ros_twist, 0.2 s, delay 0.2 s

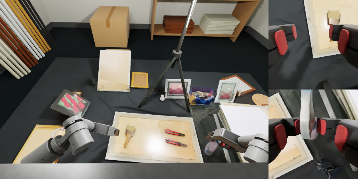R 450 -573 133, 32 -20 -93, -56 -83 -1, 14. L 511 172 187, 35 -10 -93, -28 -96 0, 106. Base. Camera 137 1 1018, 67 -1 -74, -1 -100 0

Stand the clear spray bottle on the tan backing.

right_twist: {linear: {x: -0.002, y: 0.031, z: 0.082}, angular: {x: 0.02, y: 0.01, z: 0.00}}
right_gripper: {position: 0.005}
left_twist: {linear: {x: 0.000, y: 0.000, z: 0.000}, angular: {x: 0.00, y: 0.00, z: 0.00}}
left_gripper: {position: 0.106}
cmd_vel: {linear: {x: 0.000, y: 0.000}, angular: {z: 0.00}}
